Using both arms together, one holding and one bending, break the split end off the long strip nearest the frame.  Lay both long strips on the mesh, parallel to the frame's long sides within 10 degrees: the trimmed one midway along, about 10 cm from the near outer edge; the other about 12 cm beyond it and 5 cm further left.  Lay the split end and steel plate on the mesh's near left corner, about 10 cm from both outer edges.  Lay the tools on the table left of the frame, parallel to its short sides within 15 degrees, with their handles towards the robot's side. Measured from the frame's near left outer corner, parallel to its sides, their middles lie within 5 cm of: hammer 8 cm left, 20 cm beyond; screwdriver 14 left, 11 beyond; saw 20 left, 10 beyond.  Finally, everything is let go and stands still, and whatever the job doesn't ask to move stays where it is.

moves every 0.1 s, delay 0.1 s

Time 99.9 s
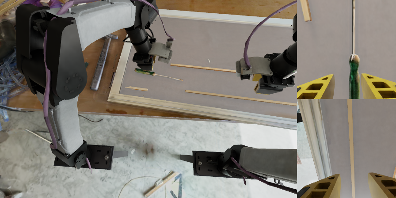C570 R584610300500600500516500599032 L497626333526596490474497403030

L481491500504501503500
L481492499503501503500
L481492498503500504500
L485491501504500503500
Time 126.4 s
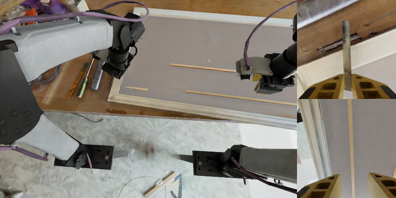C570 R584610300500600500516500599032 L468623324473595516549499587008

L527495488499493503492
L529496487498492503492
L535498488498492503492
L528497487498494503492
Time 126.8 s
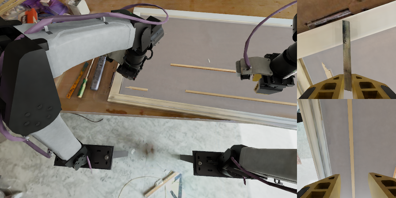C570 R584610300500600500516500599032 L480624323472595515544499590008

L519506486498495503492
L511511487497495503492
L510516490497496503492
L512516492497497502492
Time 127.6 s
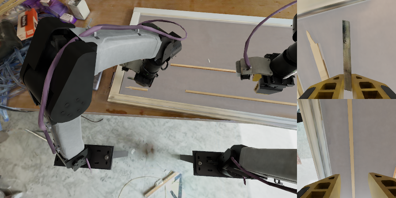C570 R584610300500600500516500599032 L488633320469594513538500593008

L501507494
L499509492497501502492
L498509492497501502492
L499509492497501502492
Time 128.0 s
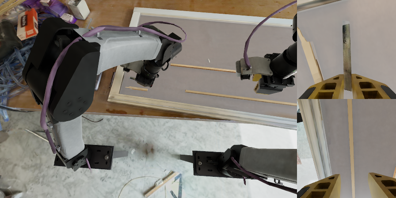C570 R584610300500600500516500599032 L488635321470594513538499593008

L499507492497501502492
L499504492497501502492
L498501492497501502492
L498500491497501502492
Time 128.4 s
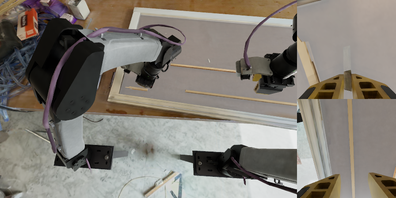C570 R584610300500600500516500599032 L488637321470594514538498593008

L498500491497501502492
L498500491497501502492
L498500492497500502492
L498500493497500502492
L498500494497500501492
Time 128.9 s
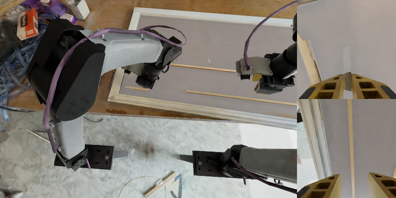C570 R584610300500600500516500599032 L489637320469594513538500592008

L497500496
L498500498
L498500499
L498500499
hold
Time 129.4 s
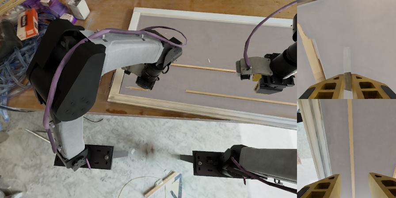C570 R584610300500600500516500599032 L488637319469594512538501592008

hold
hold
hold
hold
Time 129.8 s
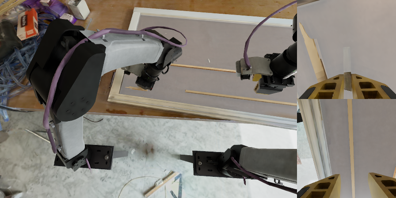C570 R584610300500600500516500599032 L488637319469594511538502592008

hold
L500499501501500500514
L500498501501500500513
L500498501501500500510
L500498502
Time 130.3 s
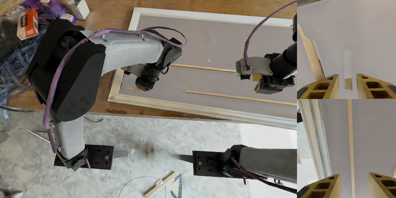C570 R584610300500600500516500599032 L488637318468594510538503592020

L501490503
L501483503
L501470503
L503458505
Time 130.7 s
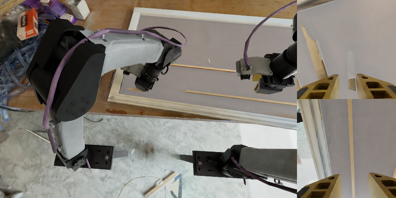C570 R584610300500600500516500599032 L487636317466594508538506592020

L504445507504500498500
L504436506504500497500
L502436505504500497500
L499442502504500498500
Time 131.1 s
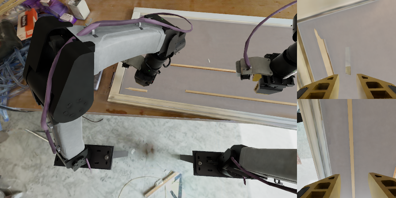C570 R584610300500600500516500599032 L489622319467594509538504592020

L497459499
L497473499
L498482501503500499500
L501484504504500498500
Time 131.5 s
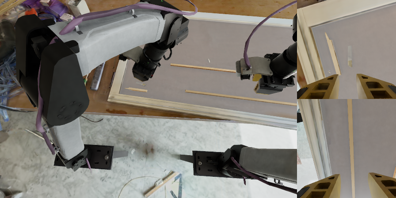C570 R584610300500600500516500599032 L487616318465594507538507592020

L503484506505500497500
L504484507506500496500
L503487506505500496500
L502490504504500497500
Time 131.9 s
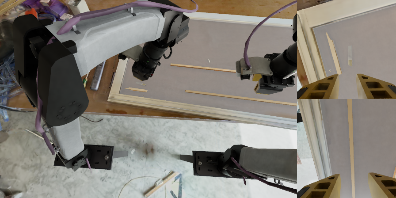C570 R584610300500600500516500599032 L488614318467594509538505592020

L502494504503500498500
L502498503
L501501503
L500501502
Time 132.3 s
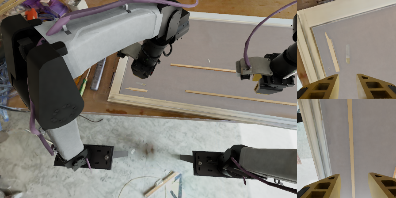C570 R584610300500600500516500599032 L488612319469594511538502592020

L500501502
L501501502
hold
hold
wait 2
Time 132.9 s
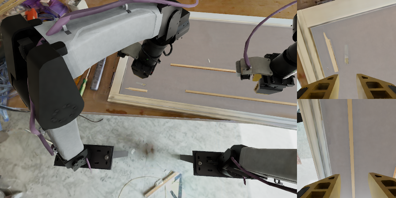C570 R584610300500600500516500599032 L489612319469594512538501592020

L498503498
L496504496499498499500
L494506494499497498500
L492507492498496498500
L494505493498496497500
L495505494498496497500
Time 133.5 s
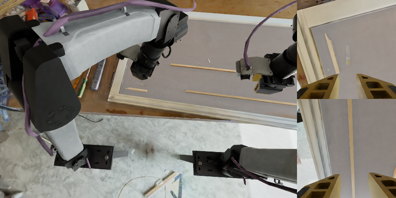C570 R584610300500600500516500599032 L487613318469594511537501593020

L494506493498495496500
L493508491497495496500
L492508491497494495500
L494507491497494495500
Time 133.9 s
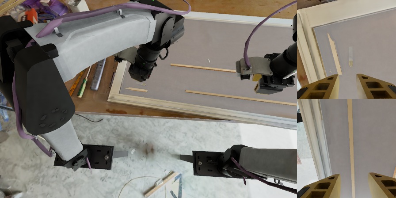C570 R584610300500600500516500599032 L486615317471595510535501594020

L494508491497494495500
L495508491497495495500
L495509491497495496500
L495509492497495496500
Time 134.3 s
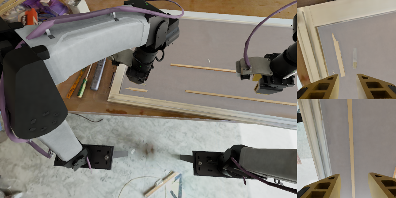C570 R584610300500600500516500599032 L484616315473596508532501595020

L496510493497496496500
L496511493497496496500
L496511493497496496500
L496511493497495496500
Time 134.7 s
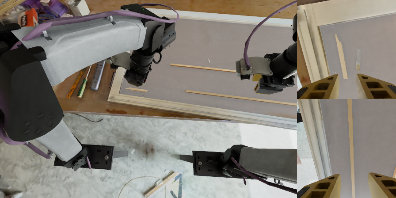C570 R584610300500600500516500599032 L483619314475596507530501595020

L496510493498495496500
L496510493498495496500
L496510493498496496500
L496511493497496496500
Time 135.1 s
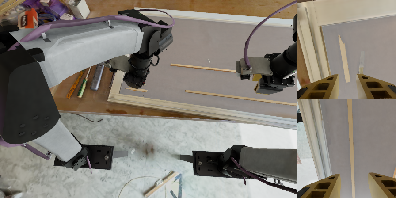C570 R584610300500600500516500599032 L482621313476597506527500596020

L496510493497496496500
L497511494497496496500
L498511495498497497500
L499511496498497497500
